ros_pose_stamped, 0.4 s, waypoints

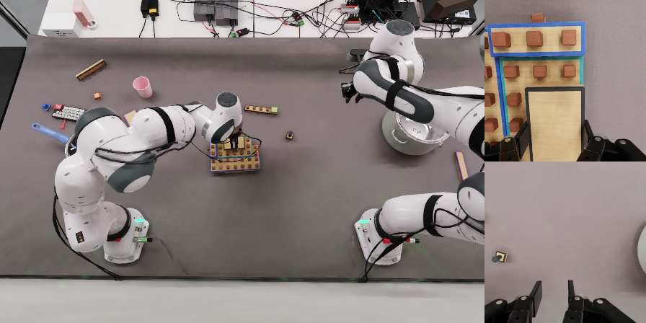R 435 -379 284, 0 0 -100, -1 -100 0, 34. L 361 74 44, -2 -4 -100, 100 6 -2, 64. Camera -154 26 1214, 34 1 -94, 1 -100 -1
right_pose: {position: {x: 0.4352, y: -0.3792, z: 0.2839}, orientation: {x: -1.000, y: 0.004, z: 0.001, w: 0.001}}
right_gripper: {position: 0.0339}
left_pose: {position: {x: 0.3608, y: 0.0741, z: 0.0439}, orientation: {x: 0.686, y: 0.727, z: -0.021, w: 0.009}}
left_gripper: {position: 0.0636}

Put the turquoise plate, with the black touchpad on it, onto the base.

right_pose: {position: {x: 0.4354, y: -0.3792, z: 0.2842}, orientation: {x: -1.000, y: 0.001, z: 0.002, w: 0.002}}
right_gripper: {position: 0.0335}
left_pose: {position: {x: 0.3589, y: 0.0786, z: 0.0453}, orientation: {x: 0.686, y: 0.727, z: -0.021, w: 0.009}}
left_gripper: {position: 0.0769}
